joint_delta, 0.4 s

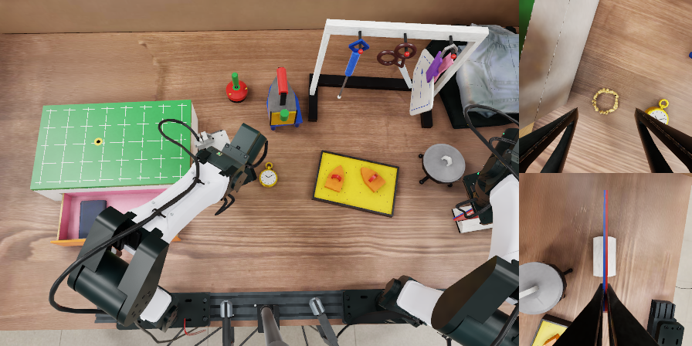R joints -32 81 56 -51 21 45, 202 -452 125, -2 -42 -91, -99 -14 9, 5. L joints -33 97 58 -38 -17 -51, 304 112 67, 33 12 -94, 36 -93 0, 75. Camera 25 35 903, 32 0 -95, -2 -100 0

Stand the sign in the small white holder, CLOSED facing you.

R498502498499497501512 L502510488524501502501
